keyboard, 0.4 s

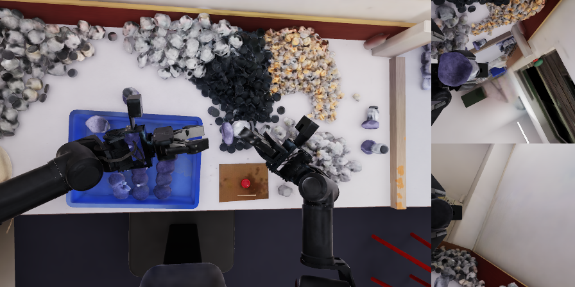R 146 635 20, -82 -29 49, -7 90 42, 39. L 47 635 2, 99 1 16, 7 -90 -43, 69. Camera 854, 12 99 -2, 99 -12 0

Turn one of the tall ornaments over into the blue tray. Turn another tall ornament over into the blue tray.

R> x11 L> d13 f1 w3 k16 l3 x1
